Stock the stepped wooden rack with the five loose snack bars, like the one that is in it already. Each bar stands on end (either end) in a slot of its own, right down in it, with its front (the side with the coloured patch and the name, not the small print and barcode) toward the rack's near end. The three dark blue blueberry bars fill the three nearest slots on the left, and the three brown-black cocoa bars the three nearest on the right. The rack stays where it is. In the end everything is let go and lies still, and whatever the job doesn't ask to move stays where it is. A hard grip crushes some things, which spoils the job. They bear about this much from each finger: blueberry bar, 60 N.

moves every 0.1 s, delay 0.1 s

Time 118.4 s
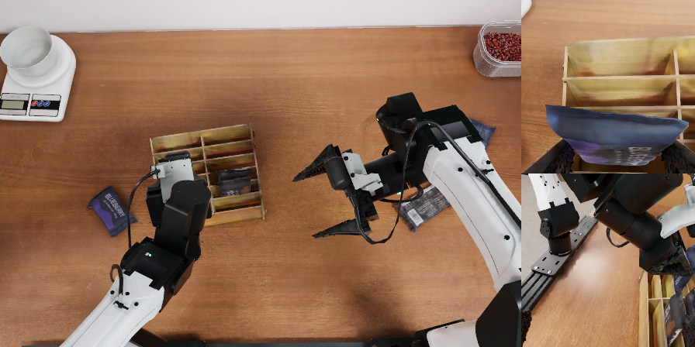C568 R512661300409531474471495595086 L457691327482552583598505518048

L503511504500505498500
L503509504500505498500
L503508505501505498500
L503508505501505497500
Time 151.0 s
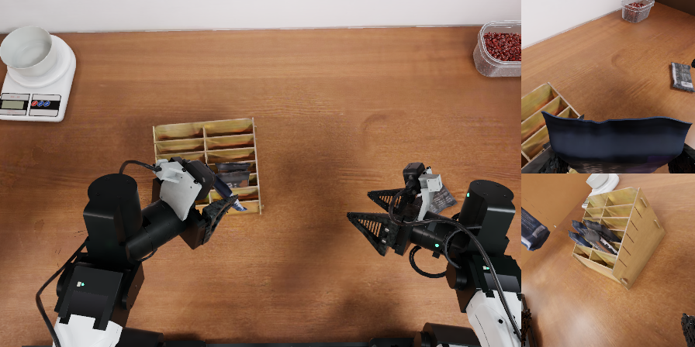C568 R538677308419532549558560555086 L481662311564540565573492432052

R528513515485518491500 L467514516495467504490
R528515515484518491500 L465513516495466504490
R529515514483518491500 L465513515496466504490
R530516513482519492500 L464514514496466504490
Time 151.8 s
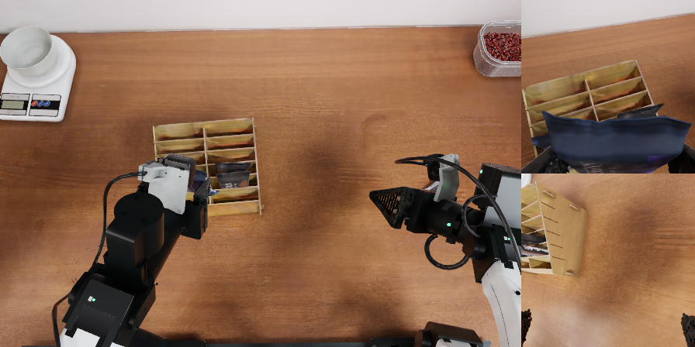C568 R552686314443563552577563509086 L467666317519547586598497480052

R531516510480520493500 L463520510497468504490
R531516509480520492500 L471522507498475503490
R531516509480520492500 L479522505499483502490
R532516509480520492500 L485522503499489502490
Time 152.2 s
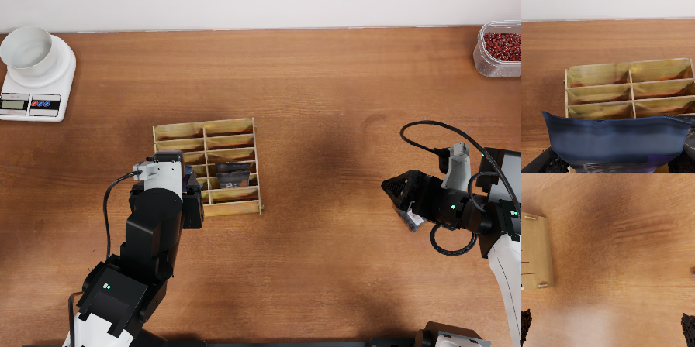C568 R560690317456577546581557483086 L460672320498549587600499502052

R532516508480520492500 L489522503499492502490
R532516507480520492500 L491523502499494502490
R532516507480520492500 L492524502499494501490
R532516507480520492500 L492518500498495501490
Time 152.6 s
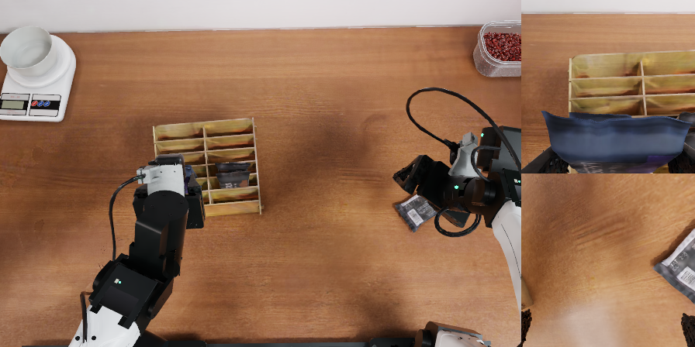C568 R567694320468588535579545458086 L460679321496549587600500505052

R532516506480520492500 L492511500498495501490
R532516505480520492500 L493505500499495501490
R533515505480520491500 L493505500500496501490
R533515505480520491500 L493505500500495501490
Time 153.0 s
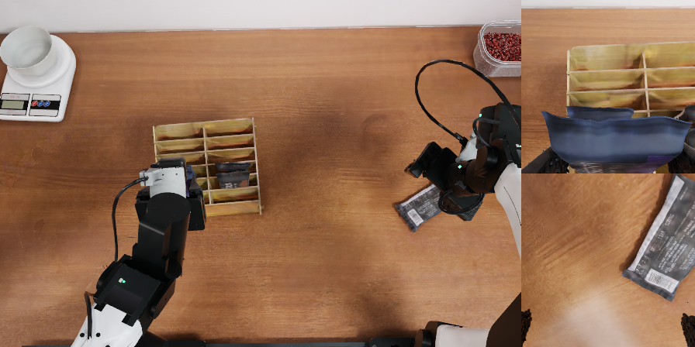C568 R573698322477595522574532440086 L459680321496550587600500505052

R533515505480520491500 L493505500499496501490
R532516504480520491500 L494503500499496501490
R530516503482519491500 L496502500
R524513500486515492500 L497502500
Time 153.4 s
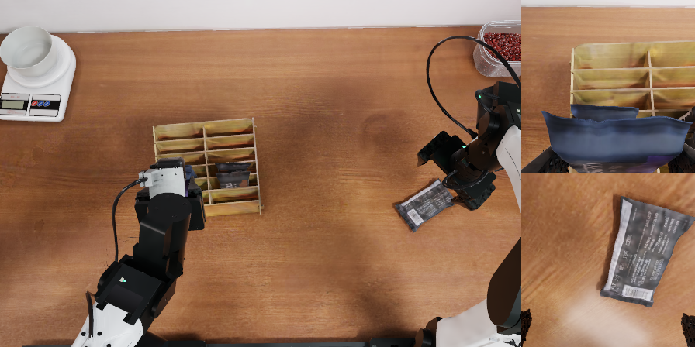C568 R581702326486599503562511422086 L458681321493550586600501508052

R517513497490511494500
R512514495493508495500
R510515494493506496500
R508513493494505497500
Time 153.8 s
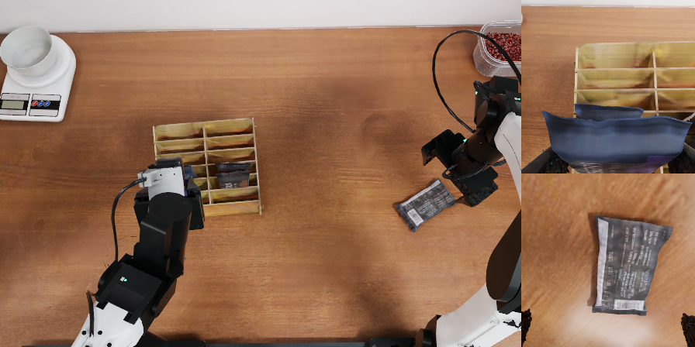C568 R584705326490599498556504417086 L458681321492550586600501509052

R506513493495504497500
R505513493496503498500
R504515491496502498500
R502518488495502498500
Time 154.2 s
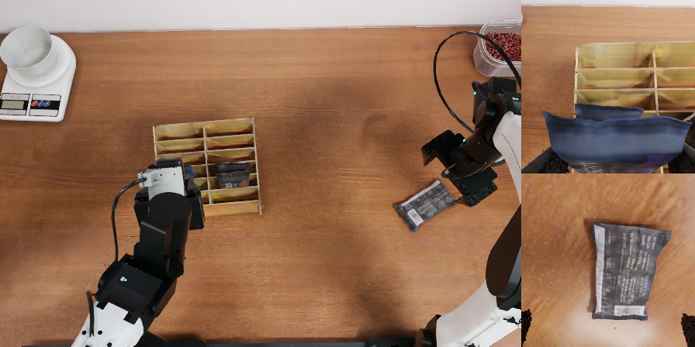C568 R584706327491600498554503416086 L458681321492550586600501509052

R501517486494501498500
R503514487494502498500
R503512489495501499500
R503512489495501499500
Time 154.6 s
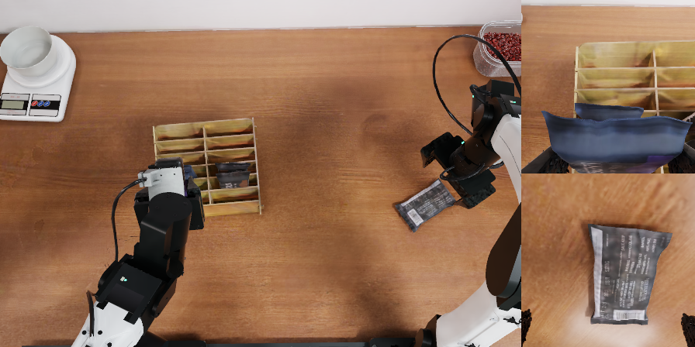C568 R584708327491600498554503416086 L458682321492550586600501509052

R503512489495501499500
R503512489495501499500
R503509491495501499500
R502506495497501499500
R501502497
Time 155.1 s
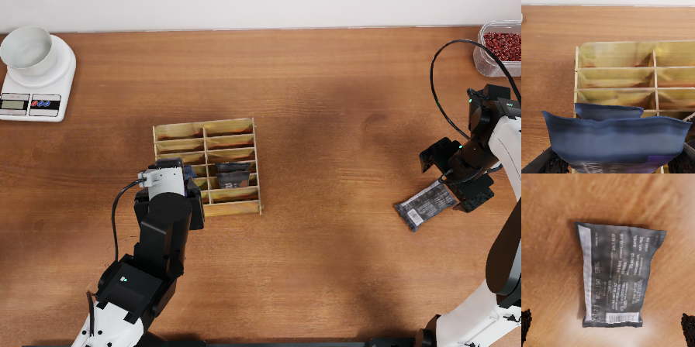C568 R584710324492599494554500416086 L458682321492550586600501509052

R501501498
hold
hold
R493508494 L500504500499500501490
R486516488500502500500 L500508500498500501490
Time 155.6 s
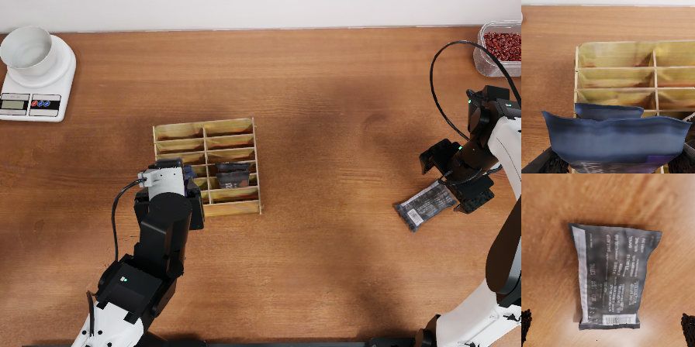C568 R584711323492599494553499415086 L458682321492551586600501509052

R483520486500502500492 L500511500497500501490
R482517489501502500492 L500510500497500501490
R488511496503502499500 L501510501497500501490
R492509499503502500500 L501510502497500502490
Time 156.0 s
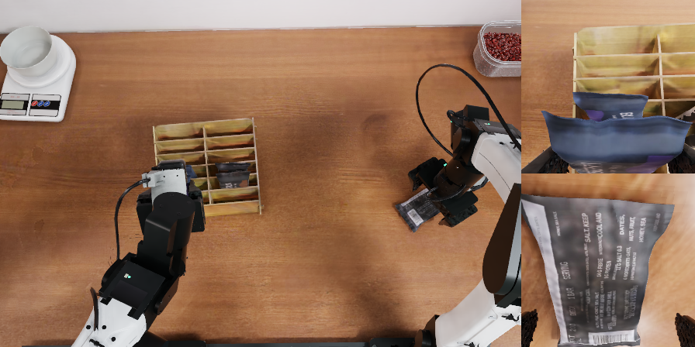C568 R580721318492599490551496414078 L458686320491555583600504509052

R495508502504501500500 L502512503497500502490
R496510503 L502511504497500501490
R495506502 L501511504497500501490
R495505501 L502511503497500501490
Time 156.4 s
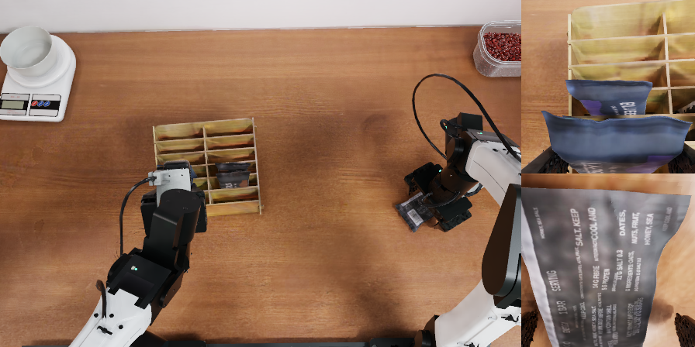C568 R579723318492599493550498414078 L458691321489559580599507508052

R496505501 L501513502501500500490
R496506501 L501516500504500498490
R495506501 L499519497506500498490
R495506501 L499521495506500498490
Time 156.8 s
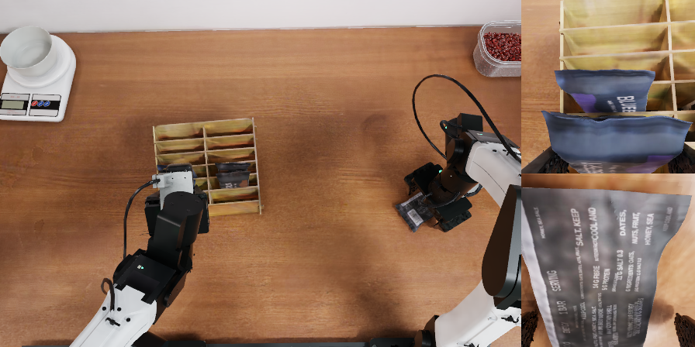C568 R579723318492600494550498413078 L458696321490556582600505508052

R496506501500499500462 L498522495506500498490
R496506501500499500462 L498521495506500498490
R497506497498500500483 L498514496503500499490
R497505497498499501491 L499506497
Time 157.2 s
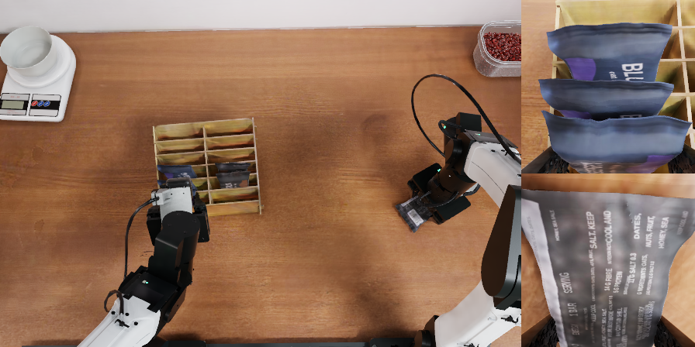C568 R579723319493600495550500414050 L457703320492550586600501509052

R497505497498499501491
R497505497498499501491
R497505497
R497505497
R497499497
R497492497
R498484498
R498478500
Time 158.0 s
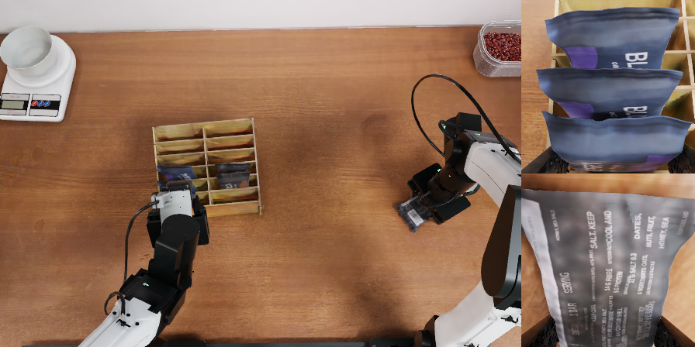C568 R579723317492599492550497414050 L457704319492551586600501509052

R499473507
R501471514506499499490
R502470517508499499490
R502469517508499499490
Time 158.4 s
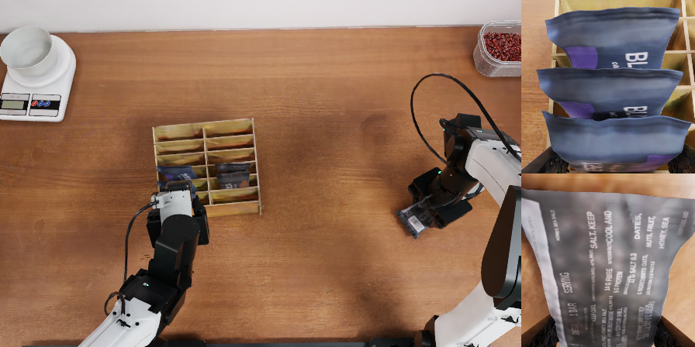C568 R578721315491599488550494414050 L457704319492550586600501509052

R502470517508500499490
R502471516508499499490
R502471515508499499490
R502472515508499499490
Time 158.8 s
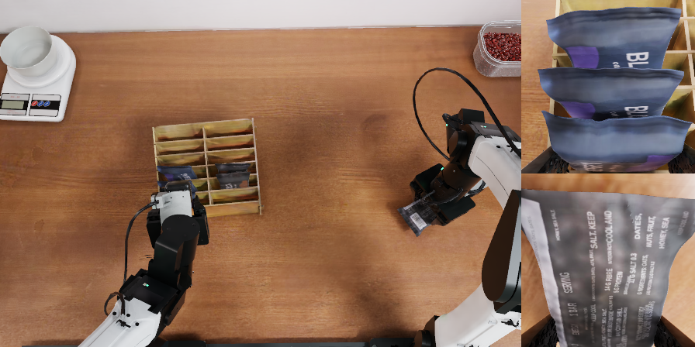C568 R578718315491599487550493414050 L457704319492550586600501509052

R502474516508499499490
R502477515508499499490
R501479514508499499490
R501479514507499499490
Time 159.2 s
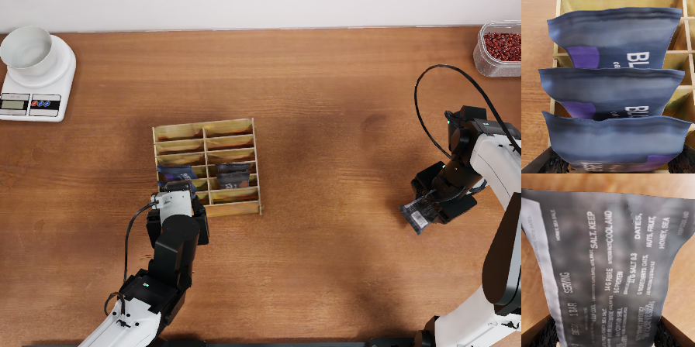C568 R578716316491599488550494414050 L457704319491550586600502509052

R501479514507499499490
R502480514507499499490
R501484511507499499490
R500490506504500500490
R500496502
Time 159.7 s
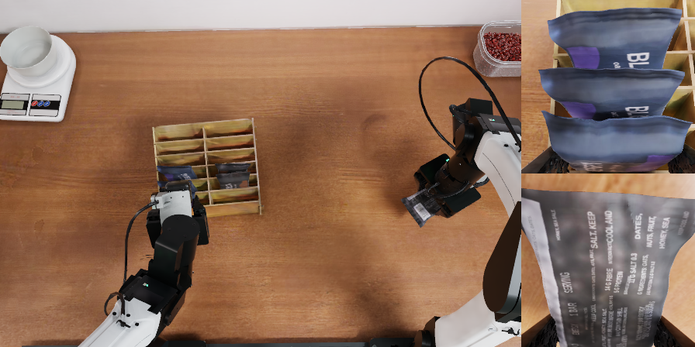C568 R579711319493600494550499414050 L457704319491550586600501509052

hold
hold
hold
R492497498504493502490 L500500501500500500518
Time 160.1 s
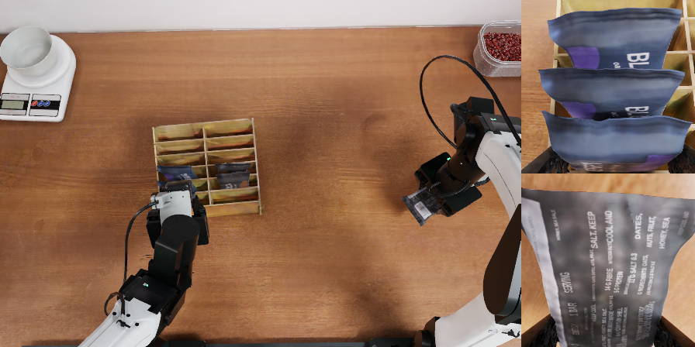C568 R579711319493600494550499414050 L457704319491550586600501509052

R485494496508486504490 L500500501500500500518
R478492492511480506490 L500500501500500500511
R474495489511477508490
R473497487510476509490 L501496488
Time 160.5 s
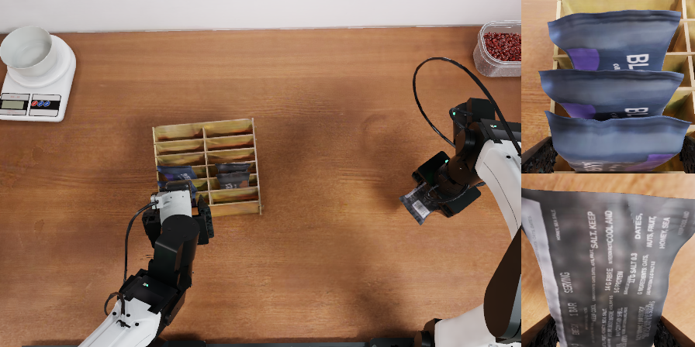C568 R575707319490599505562510423050 L457703319491550586600501509069

R472498487510475509490 L502492475
R472498488511474509490 L505485469502501498518
R471498488511474509490 L505483469503501497518
R471498488511474509490 L506484473503503496509
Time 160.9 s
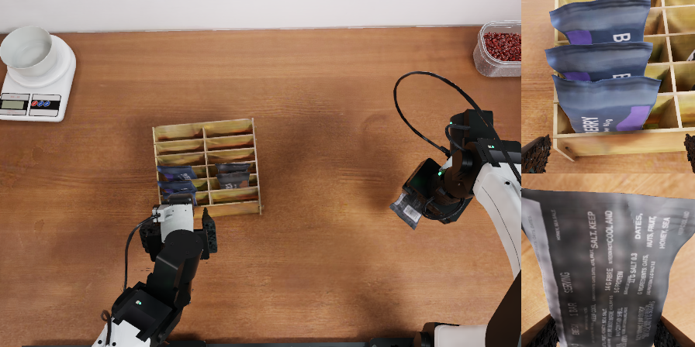C568 R568703317482597515578523442050 L459700309495551586600503504086

R471498488511474509490 L507483478504505495500
R470498488511474509490 L511482488505509493500
R470498488511474509490 L514483494505513493500
R470498488512474509490 L518486496503517494500
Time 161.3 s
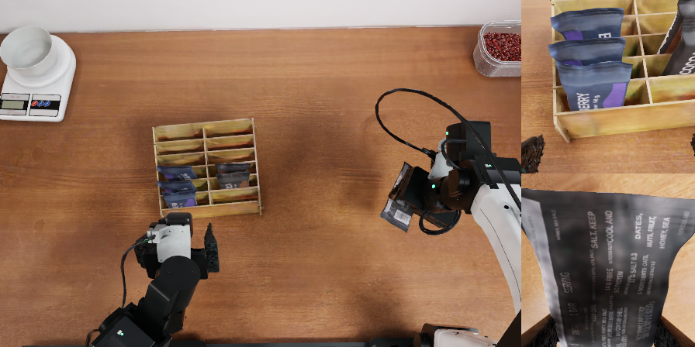C568 R560700315471593522587535466050 L462694304506545589600496495086

R470497488512474509490 L521490496501520496500
R470497487512474510490 L523492495501523496500
R470497487512474510490 L525490494502524496500
R470497487511473510490 L527489493502525495500
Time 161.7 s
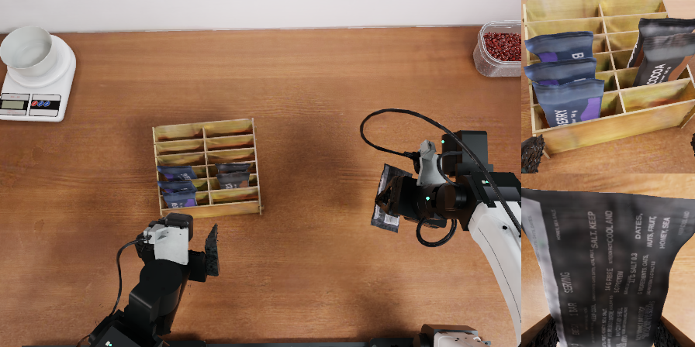C568 R553697313460588526590544492050 L465691304521541589598492480086

R470496487512473509490 L529489493502526495500
R470496487512473510490 L528487493503526494500
R470496486512473510490 L529486491504527494500
R470496486513474510490 L529486490503527494500
